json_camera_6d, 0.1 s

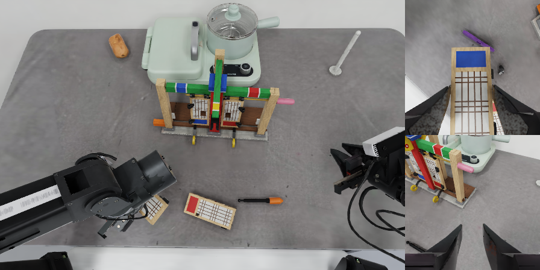R 283 32 554, -34 -37 86, 91 -37 20, 26. L -136 134 591, -4 20 98, 61 -77 18, 51. Camera 702, 0 -49 -87
{"right": {"position": [0.283, 0.032, 0.554], "rotation": [-0.244, -0.851, -0.466, 0.908, -0.369, 0.199], "gripper": 0.026}, "left": {"position": [-0.136, 0.134, 0.591], "rotation": [-0.790, -0.606, 0.088, 0.611, -0.770, 0.181], "gripper": 0.051}}

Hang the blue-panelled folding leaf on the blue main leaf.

{"right": {"position": [0.283, 0.032, 0.554], "rotation": [-0.244, -0.851, -0.466, 0.908, -0.369, 0.199], "gripper": 0.026}, "left": {"position": [-0.111, 0.120, 0.597], "rotation": [-0.943, -0.236, 0.233, 0.273, -0.952, 0.142], "gripper": 0.038}}
